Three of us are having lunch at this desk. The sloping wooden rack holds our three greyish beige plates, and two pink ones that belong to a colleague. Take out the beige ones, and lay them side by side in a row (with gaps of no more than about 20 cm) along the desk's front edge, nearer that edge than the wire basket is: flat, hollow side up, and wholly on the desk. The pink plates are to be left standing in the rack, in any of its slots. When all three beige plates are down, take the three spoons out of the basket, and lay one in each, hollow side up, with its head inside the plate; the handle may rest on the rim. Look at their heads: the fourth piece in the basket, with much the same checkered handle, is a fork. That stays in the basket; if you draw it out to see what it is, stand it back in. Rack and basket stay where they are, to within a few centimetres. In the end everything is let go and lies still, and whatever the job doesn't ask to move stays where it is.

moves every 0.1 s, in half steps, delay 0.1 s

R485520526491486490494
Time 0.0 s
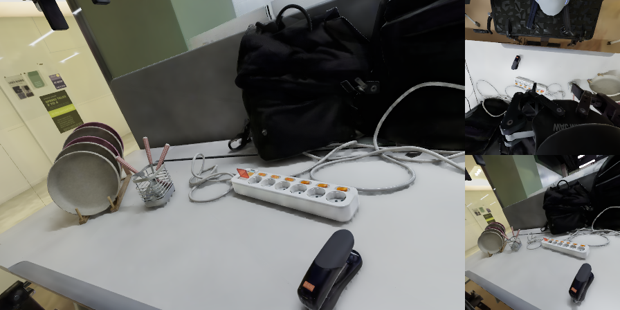C523 R456481341501600498408501539088e403399237

R469540554482472480494
R445564585476460469486
R442568593478452465491
R433564589485448463486
R427560587489446465494
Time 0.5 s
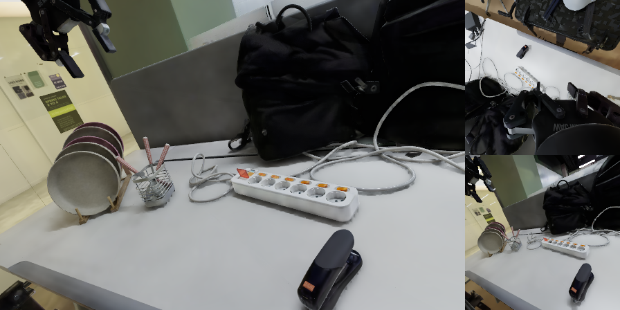C523 R444494358527595487404527503072e406395253

R422558583495442465489
R416558582499442467494
R410556577504440469488
R405552573506438470493
R403548568511436472490
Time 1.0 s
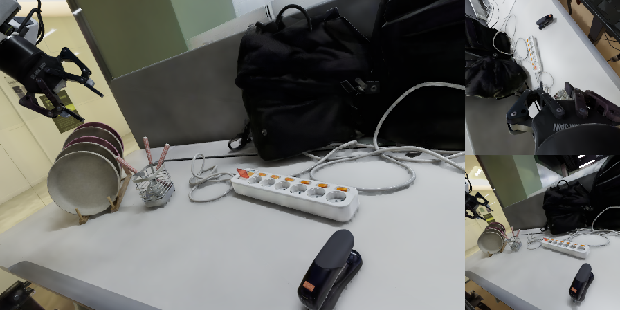C523 R418510381558580513435555449054e408396273

R400546563514436476500
R403540555515436480492
R408536550514440482495
R410532545515442485491
R409530542517444485495
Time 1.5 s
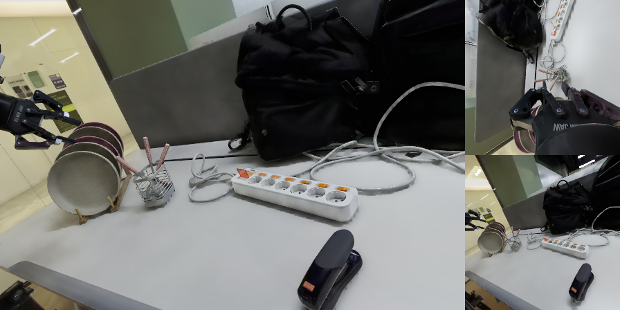C523 R391520394552565555484571432045e407398286

R411526537516444487491
R412524535515444489500
R412522530516444492491
R412520529516444492495
R412518524515444491495
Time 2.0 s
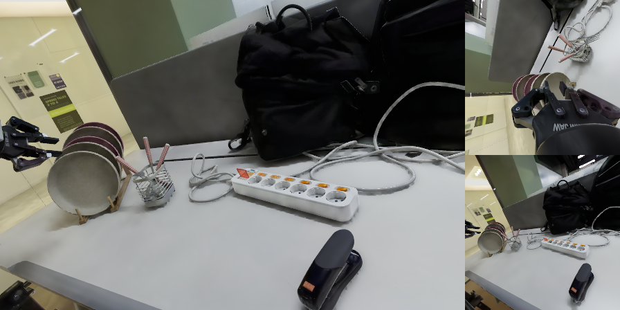C523 R367526402521551584526579445030e407403296

R415516523515444491500
R430514518510452491500
R444512514508458492500
R471504507504478495500
R493500501502494501500
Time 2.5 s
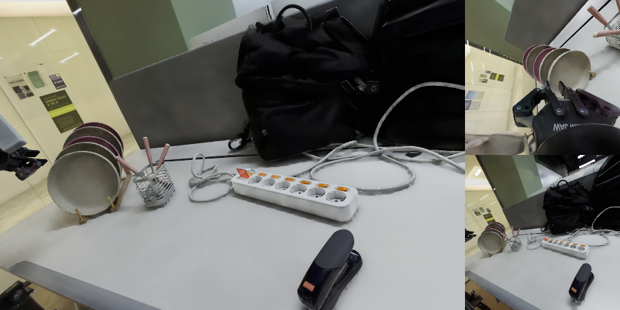C523 R351529406490543590550580468029e408407303

hold
hold
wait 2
R493512521
R486526544
R480542563
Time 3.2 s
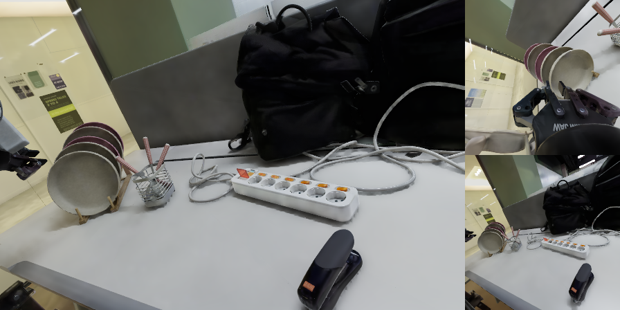C523 R350531410490542590549581468029e408409307

R480544563500498500500
R483532556
R488524549
R495518537
R495514528
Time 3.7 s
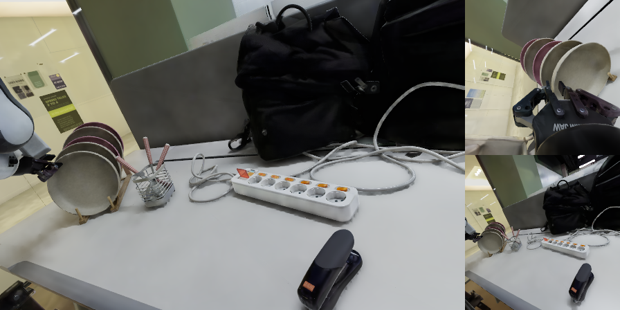C523 R347539423490542590549581468029e409419319

R496506514501498498471
R497504507501498498471
R499504502500500500473
R501502503500500500483
R499502502500500500492
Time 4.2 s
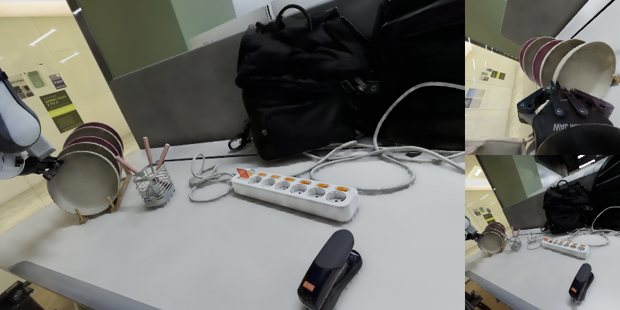C523 R346540425490542590550581468007e409421321

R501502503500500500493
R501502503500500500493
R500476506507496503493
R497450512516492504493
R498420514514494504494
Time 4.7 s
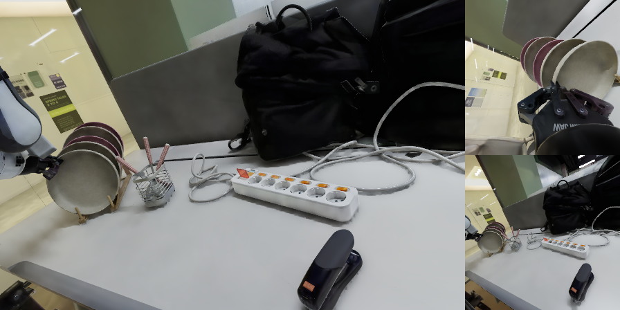C523 R346536426486537592550583474006e409419319

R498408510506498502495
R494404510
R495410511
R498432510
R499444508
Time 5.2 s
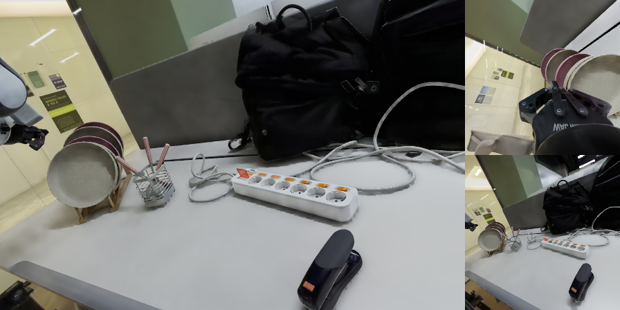C523 R345512430485534593549584477000e409411310

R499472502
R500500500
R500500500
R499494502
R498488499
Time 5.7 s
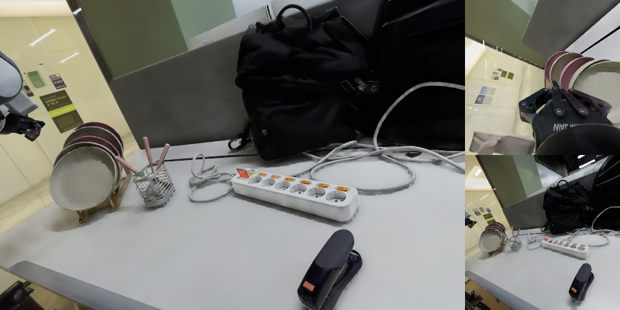C523 R344508432485534593549584477000e409409308

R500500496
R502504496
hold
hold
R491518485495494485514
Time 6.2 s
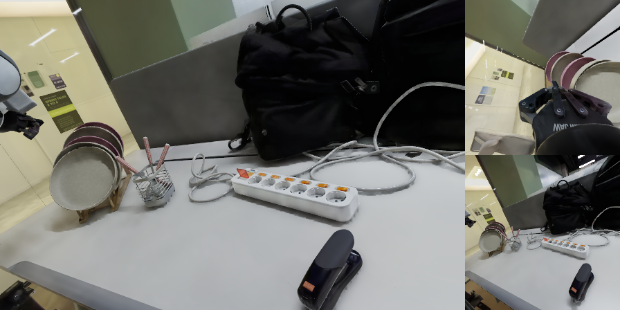C523 R344508431485535593549584477000e409409308

R484534472489488469507
R477548462485486463510
R476548464486484460500
R479552461485484459509
R479552461484486461505
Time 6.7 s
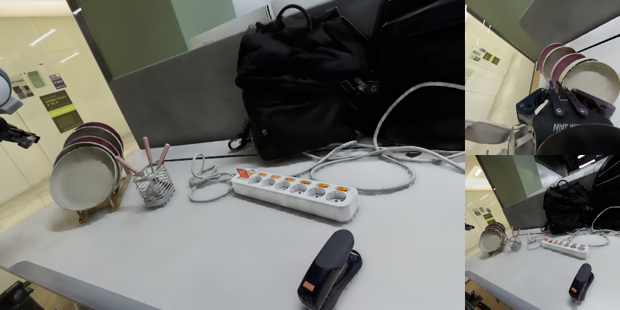C523 R340518423486548587575563477013e407410308

R479548461486484462508
R479550461487484462505
R481552462486484462510
R483550463486484460506
R484542470489486465506
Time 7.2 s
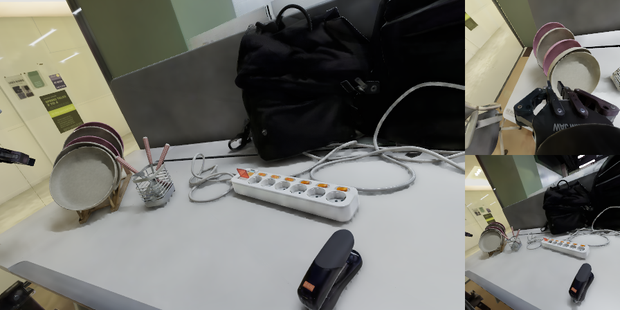C523 R334533411495564577596524486029e401412310

R488536476492488473500
R496518490495494485500
R500504500
R500496504
hold
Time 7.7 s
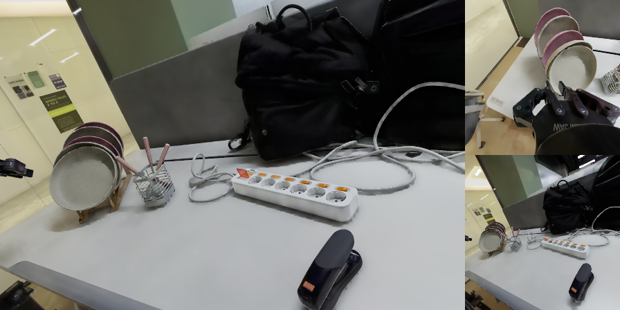C523 R332538408499567574599511490030e398414312

hold
hold
R499518519
R497536540499500497500
R496554557
R493554558499502497500
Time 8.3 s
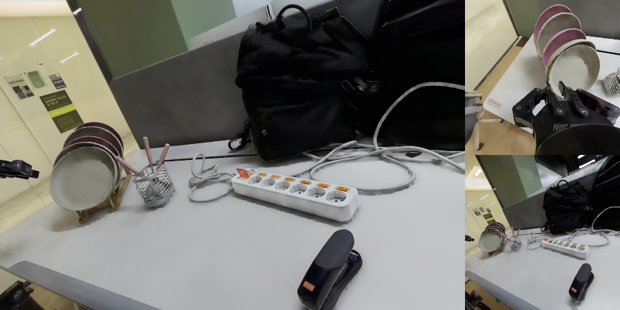C523 R333544414500568574599510490030e398419316

R495540548
R496534542
R499526530
R499520523
R497510512500498500471
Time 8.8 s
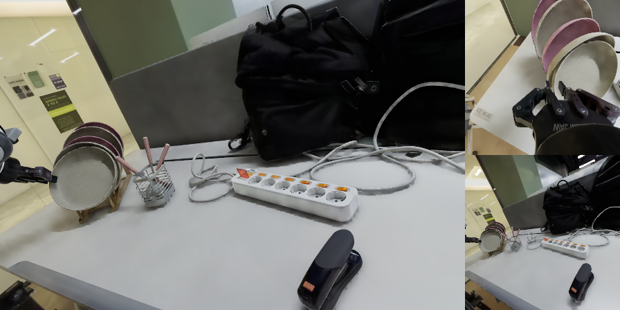C523 R332553423502568574599510489030e396428324

R497502507500498500471
R499502502500500500473
R499502502500500500483
R500502500500500500492
R496502498500500500495
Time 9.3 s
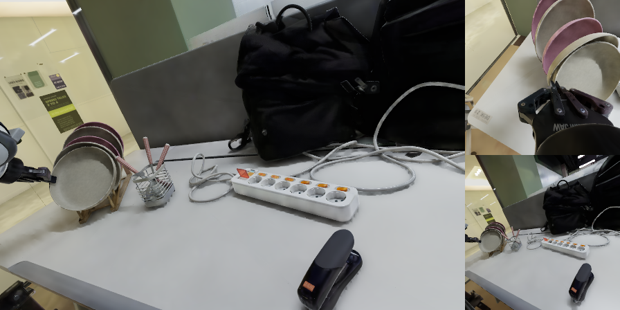C523 R332553425501567574599509490005e396429325

R496502498500500500495
R496502498500500500495
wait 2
R501488481
R503472462
R507454442
R516442446
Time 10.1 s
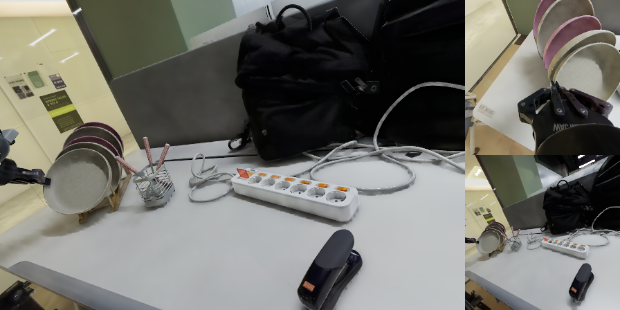C523 R331549417500568573599510490005e396425321

R515446452
R514456456
R511472479
R510486496
R508498508
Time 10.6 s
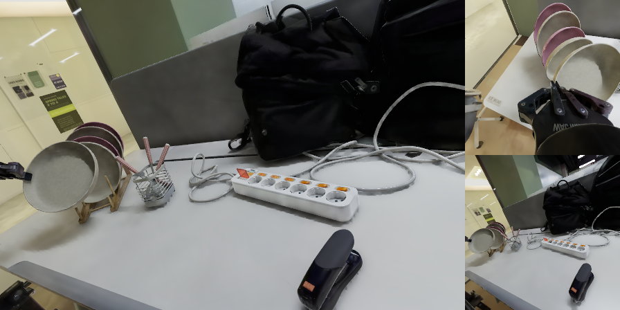C523 R332540408501568573599510490005e398415312

R506496507
R506492507
R506494502
R504498500
hold
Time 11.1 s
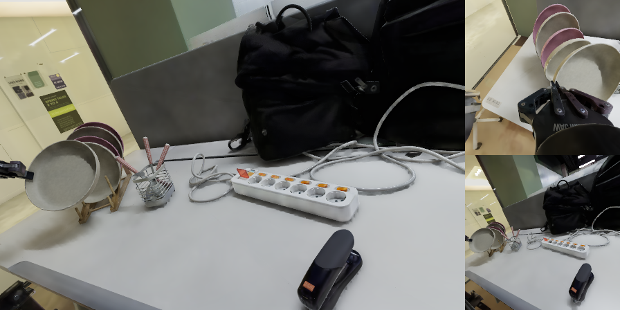C523 R333540409501568574599509490005e398415313

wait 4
R505524476484498496496
R511546453470496490496
R520562437460496488496
R523562440459496485496
R526564437456496486496
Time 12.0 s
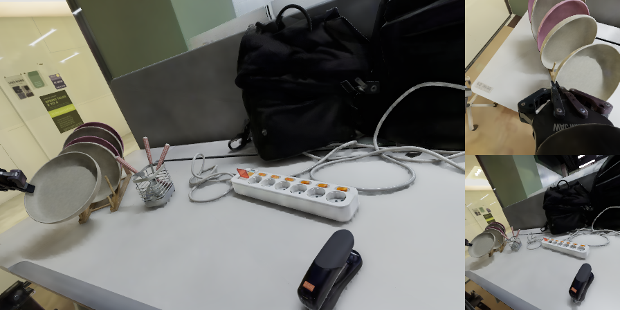C523 R337551397506583555600498492005e400417315

R526564442456498486496
R529564445455498488496
R529568445453496489496
R526566459450496495496
R522562468450496496496
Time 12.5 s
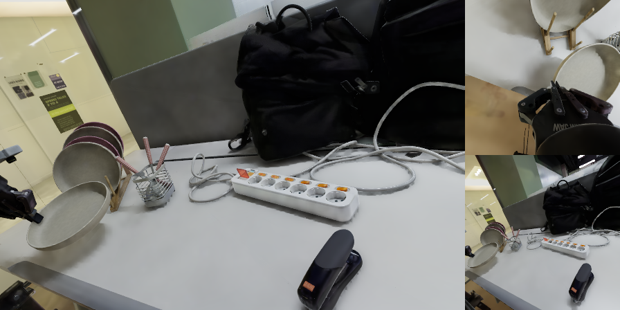C523 R345567383515597522599485498005e403422321

R508558486465496501496
R497554497480498500496
R494546500
R497536501
R498520506
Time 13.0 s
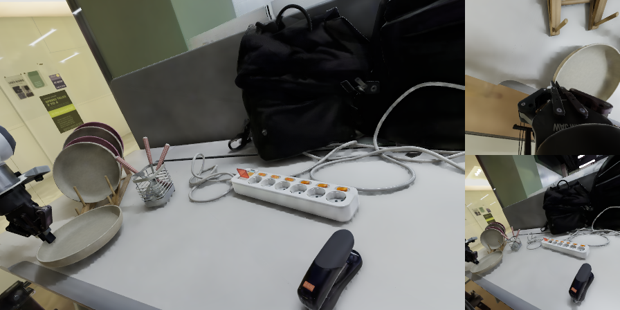C523 R347582380515599500599485504005e407434331

R497512503
R497506503502500501525
R497504503502500501525
R499504502501500503524
R499504502499500502514
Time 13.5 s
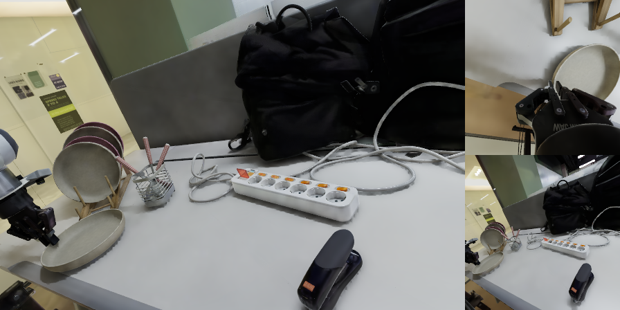C523 R347583380515599501599485504019e406436331

R500502500499500502505
hold
hold
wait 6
R496464500
R489428500503502499500
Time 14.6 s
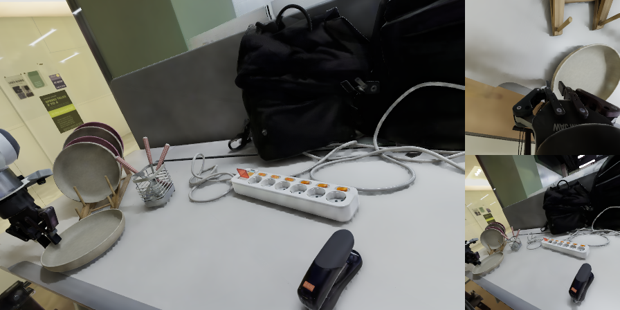C523 R346583380514599500599486504029e406435330

R494410510522510500500
R496422514539516505500
R499444519545520512500
R502448527542522513500
R500444541540520514500
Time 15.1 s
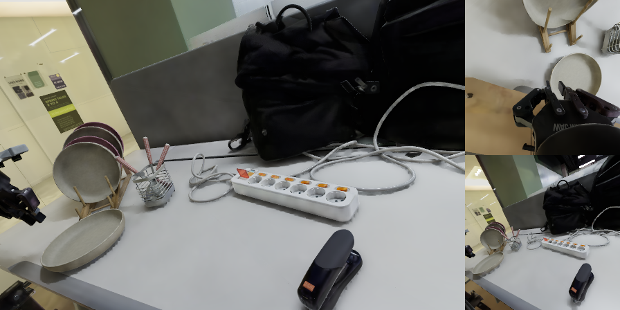C523 R344562386509596527599494486029e404419318

R497446538537520515500
R502450538534520518500
R503450540531520519500
R500452541528520520500
R499450543528520520500
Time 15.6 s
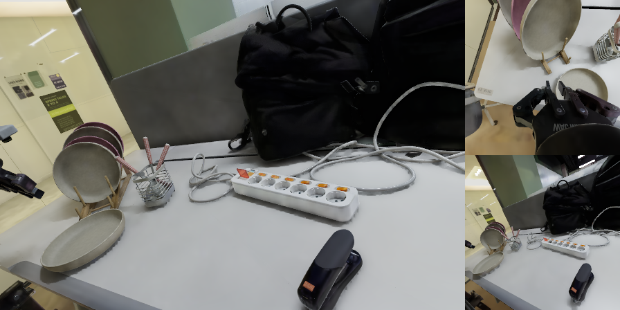C523 R344550396503586551594515470029e402413311

R499450545528520522500
R501452546527518524500
R502454548526518526500
R501454550528520527500
R501454550529520529500
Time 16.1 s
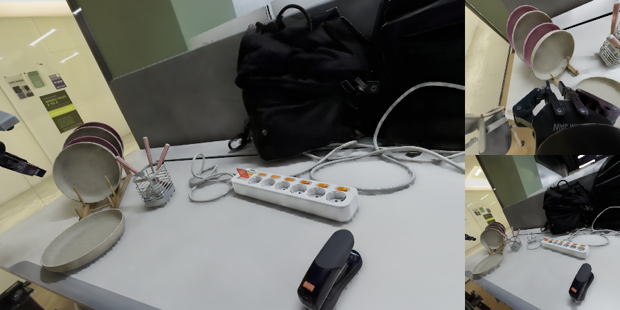C523 R344536409496570572579546459029e402411308

R499456549528518531500
R499462549527518533500
R499466549529518534500
R495482537526514530500
R496494524522510524500
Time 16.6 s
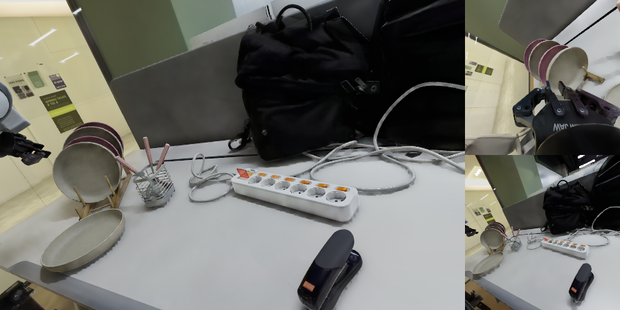C523 R344527422493548587554576463029e403411309

R500498511512504514500
R497496501505500504500
R498494499
R500496500
hold
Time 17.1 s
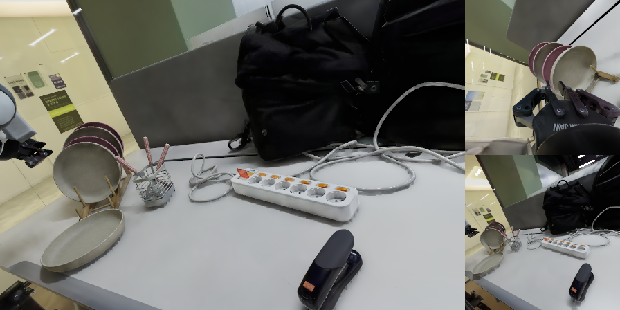C523 R344527423492543590549580466029e403414312

hold
R500516526502498501500
R498536551
R497548570502498501500
R492540566
R490518550
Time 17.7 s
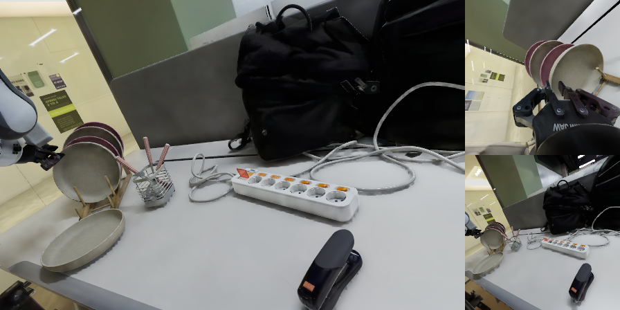C523 R344535434491542590549581467029e403421320

R492512536
R495508517502498501471
R497504507502500501471
R498500499500500500474
R500500500501500498483
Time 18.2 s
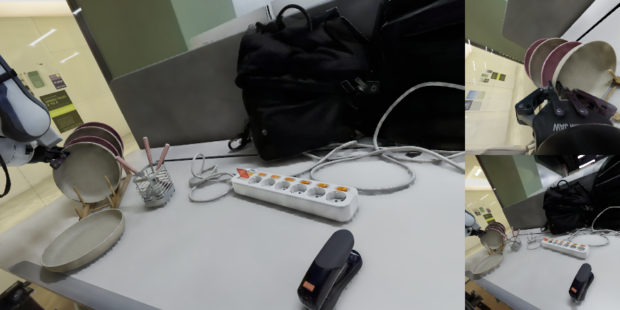C523 R343536439490542590549581468008e403425324

R500500500501500498493
R502502501500500500493
R502502501500500500493
hold
R500474504502500501493
R499444508504498502493
R498414514506496500493
